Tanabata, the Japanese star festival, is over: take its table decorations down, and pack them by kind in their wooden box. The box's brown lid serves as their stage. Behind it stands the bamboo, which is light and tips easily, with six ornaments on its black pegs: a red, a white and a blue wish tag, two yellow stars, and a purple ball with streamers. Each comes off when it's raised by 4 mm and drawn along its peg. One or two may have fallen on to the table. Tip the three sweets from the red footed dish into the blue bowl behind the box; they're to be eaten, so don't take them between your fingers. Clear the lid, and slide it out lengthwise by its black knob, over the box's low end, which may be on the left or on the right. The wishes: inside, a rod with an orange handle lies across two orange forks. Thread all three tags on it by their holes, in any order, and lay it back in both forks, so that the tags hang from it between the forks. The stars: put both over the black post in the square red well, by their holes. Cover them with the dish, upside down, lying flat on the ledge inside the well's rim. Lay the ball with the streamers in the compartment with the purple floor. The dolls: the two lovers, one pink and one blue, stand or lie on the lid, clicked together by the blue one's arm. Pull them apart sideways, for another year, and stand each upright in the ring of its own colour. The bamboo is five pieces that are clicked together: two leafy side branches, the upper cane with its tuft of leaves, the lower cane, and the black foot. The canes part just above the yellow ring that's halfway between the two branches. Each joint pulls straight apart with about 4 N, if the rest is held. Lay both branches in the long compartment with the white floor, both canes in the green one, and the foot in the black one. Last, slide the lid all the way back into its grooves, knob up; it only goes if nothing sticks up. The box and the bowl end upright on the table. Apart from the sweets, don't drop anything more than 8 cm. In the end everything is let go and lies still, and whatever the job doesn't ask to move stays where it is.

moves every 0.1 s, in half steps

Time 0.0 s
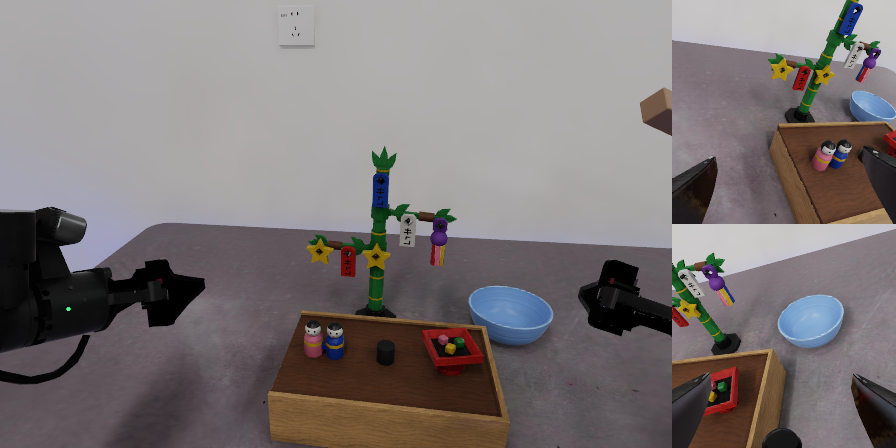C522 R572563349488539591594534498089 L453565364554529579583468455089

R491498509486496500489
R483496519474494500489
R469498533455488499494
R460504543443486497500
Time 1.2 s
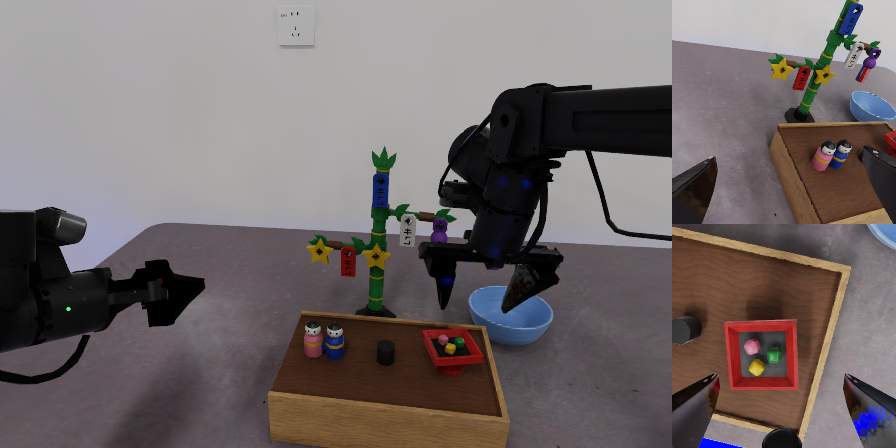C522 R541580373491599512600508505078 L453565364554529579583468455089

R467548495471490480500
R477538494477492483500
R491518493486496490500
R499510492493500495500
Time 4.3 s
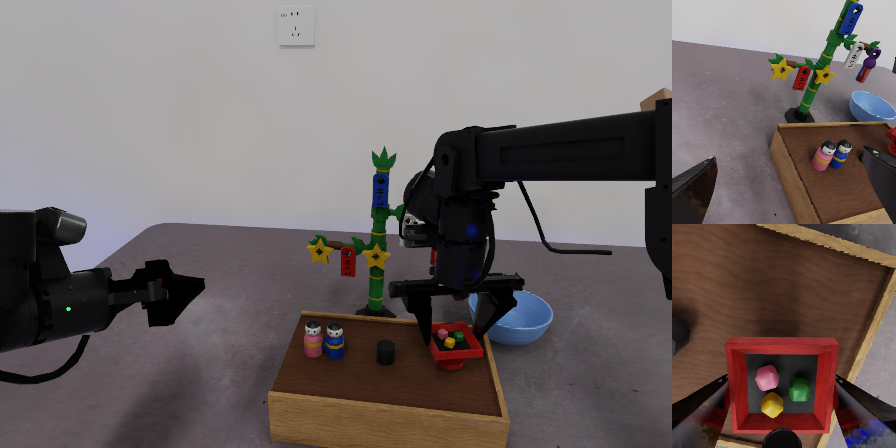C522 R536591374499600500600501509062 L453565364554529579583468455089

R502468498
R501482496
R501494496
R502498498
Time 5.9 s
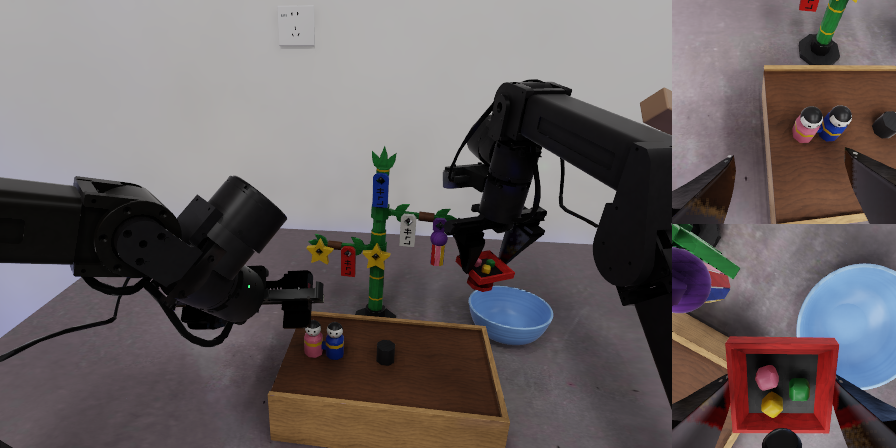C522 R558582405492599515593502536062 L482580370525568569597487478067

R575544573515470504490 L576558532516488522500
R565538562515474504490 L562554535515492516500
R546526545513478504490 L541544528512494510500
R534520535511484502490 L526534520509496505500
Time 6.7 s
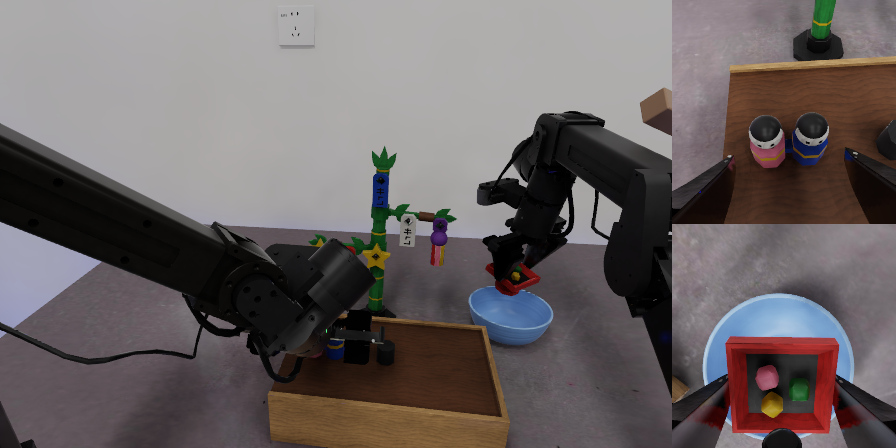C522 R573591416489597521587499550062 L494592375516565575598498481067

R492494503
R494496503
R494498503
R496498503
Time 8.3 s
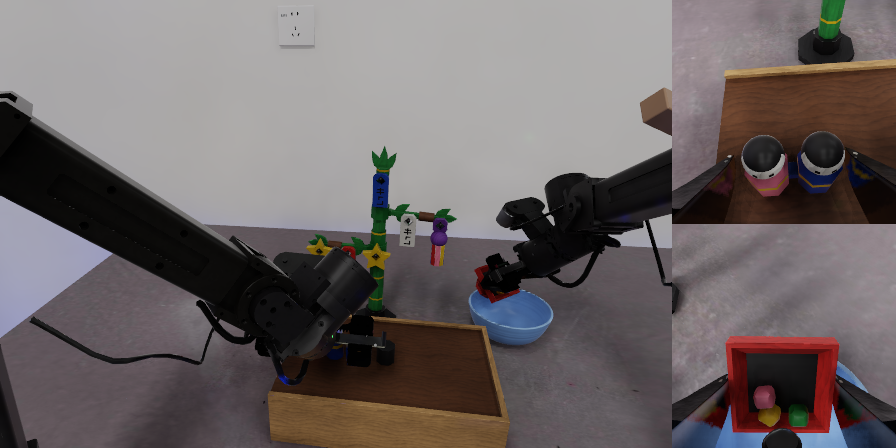C522 R568596420464573558586502551062 L495597382514564576598501482067

R506468511573500539490 L502502502500500498477
R505468505571500537490 L502500502500500498488
R508466499569502538490 L502500502498500498491
R508466499560502533490 L502502500498500498491
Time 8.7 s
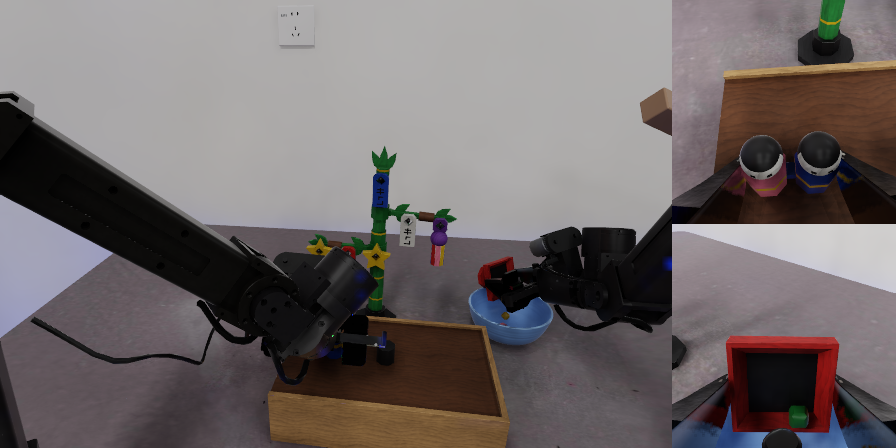C522 R569594420451532581586501551062 L495597382514564576598500482053

R509474494551500528490 L502502500498500498492
R507476495538500520490 L502486500
R507482495529502516490 L502470500
R506486497516502510490 L500464500
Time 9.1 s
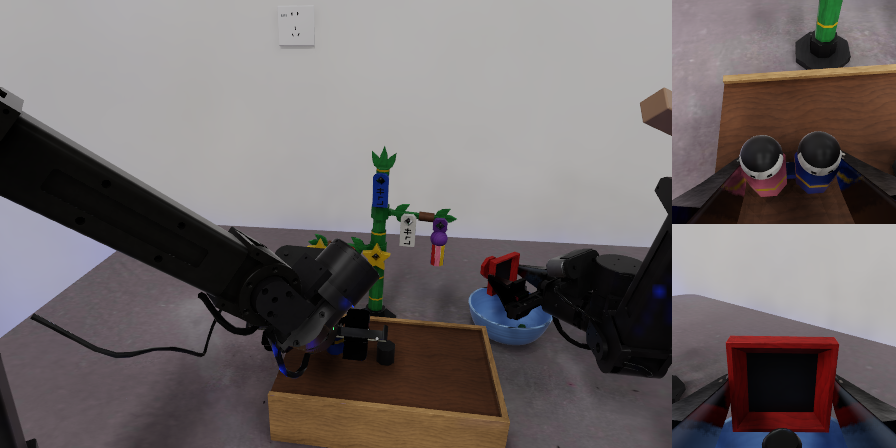C522 R570591419448502586586499552062 L495594382514565575598500481053

R506494497505502505490 L498466500
R506498499 L498482498
R506502499 L498490500
R506502499 L500496500
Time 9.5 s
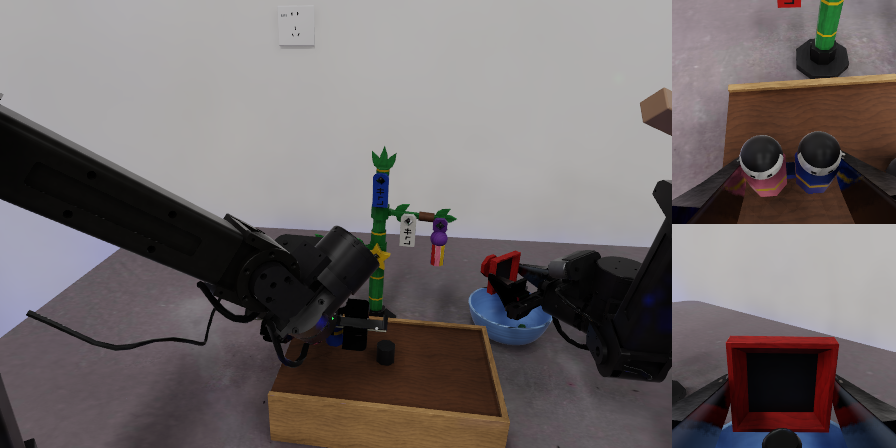C522 R570590419448500586586499552062 L495592382514565575598500481053

R506502499 L500494500
R506502499 L500494500
L500494500
L500496500
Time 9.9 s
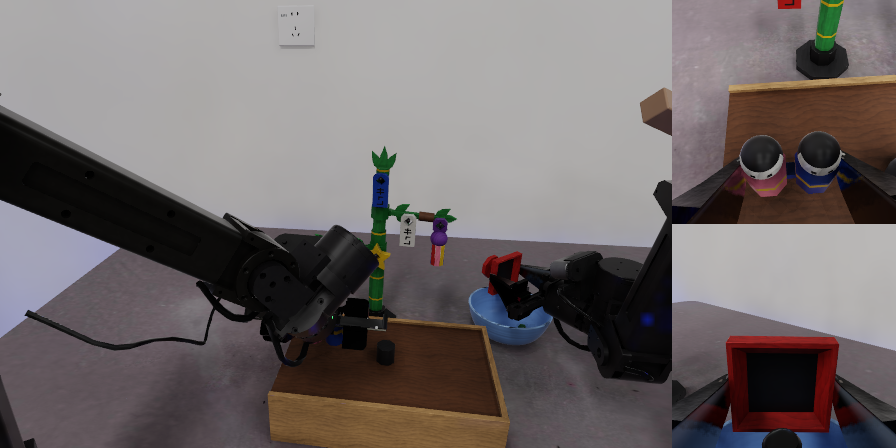C522 R570591418448500586586500552062 L495592382514565575598500482053

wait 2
L483504521493510505490
L468508540485520510490
L441506558478538512490
L424502567474554512490
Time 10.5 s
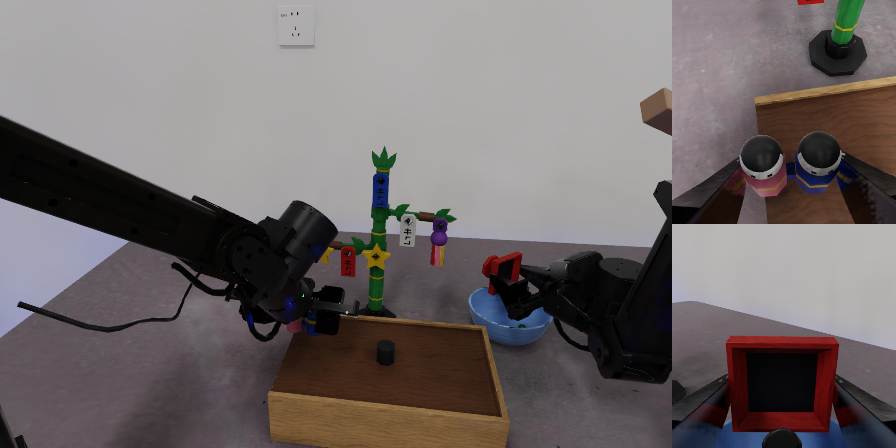C522 R570591418449500586586500551062 L486592391520573565595501469053

L420488568486566504490
L417480562497570496490
L433490574509566491490
L445506588516558487490
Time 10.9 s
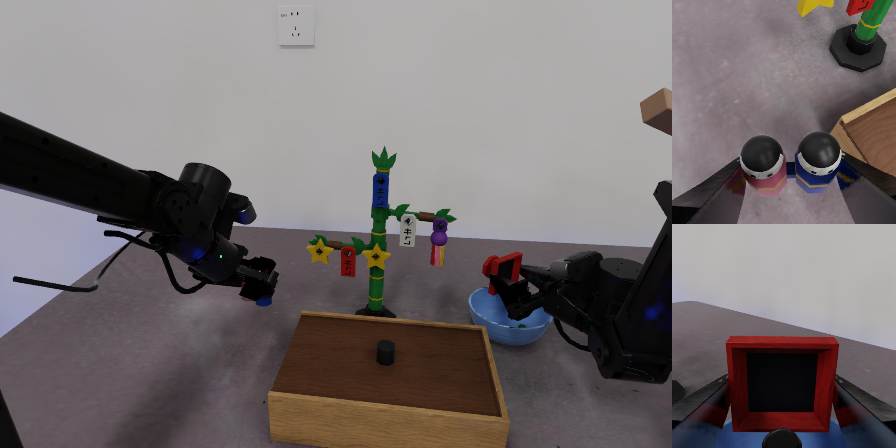C522 R570591418449500586586500551062 L468590407543574552579497439053

L462536593518544489490
L473550596521534491490
L479558580519526491490
L476556567517520493490
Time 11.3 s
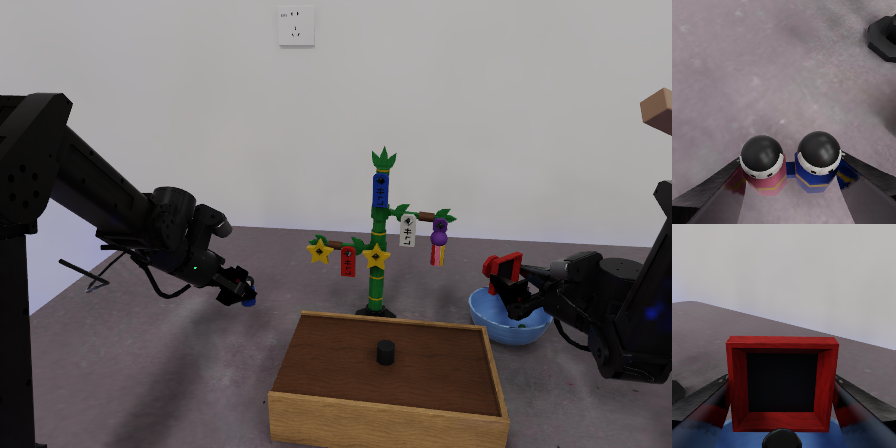C522 R570591418449500586586500551062 L461600422554568550569499428053

L488554540511514494490
L499554518507510495490
L507540505505508495490
L506530499503506495490
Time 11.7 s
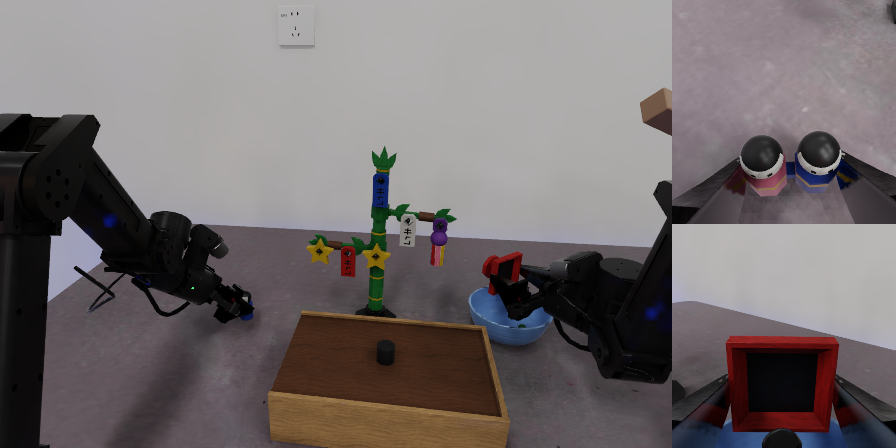C522 R570591418449500586586500551062 L459611428557565551566502425053

L506518499501504496490
L504516497
L505512495
L505508495
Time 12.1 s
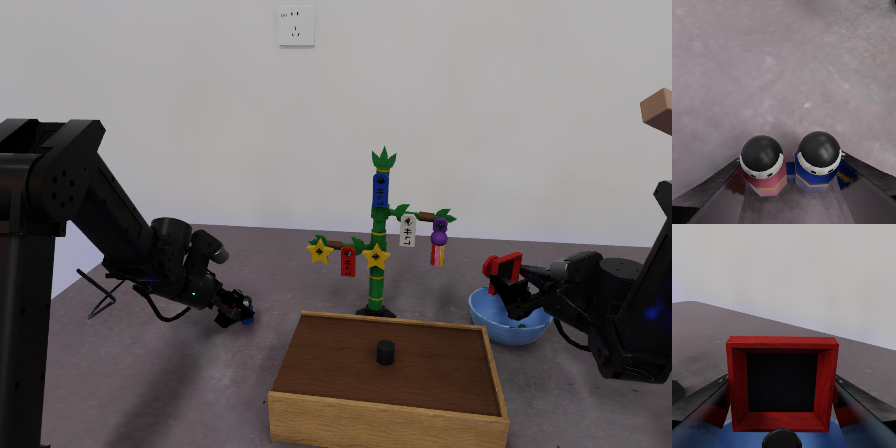C522 R570591418449500586586500551062 L459613428557564551566502425053

L505504495500504498517
L505504495500504498517
L505504495500504498512
L505504495
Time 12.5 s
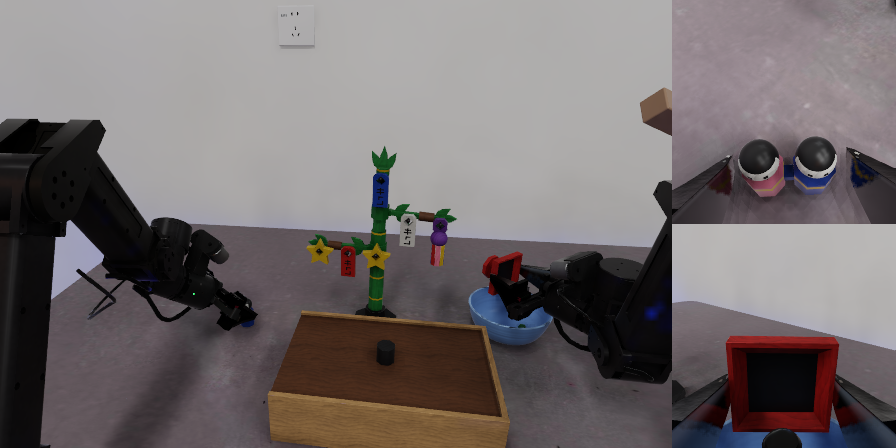C522 R570591418449500586586500551062 L459613428557564551565502424069

L503504495
L501504496
L502504498
L495484495
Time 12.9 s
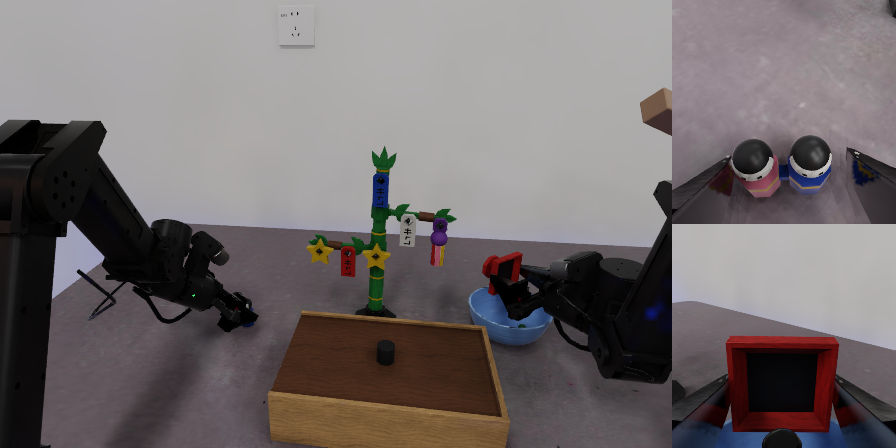C522 R570591418449500586586500551062 L459613427558564551565502424069

L491464491
L488450490
L488448488
L488458490
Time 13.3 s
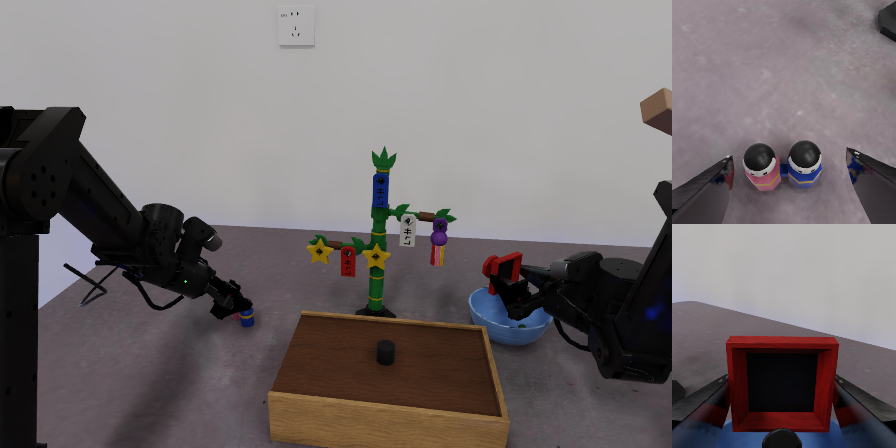C522 R570591418449500586586500551062 L457605425558564551565502424069

L491464491
L495480495
L498488498
L498494500
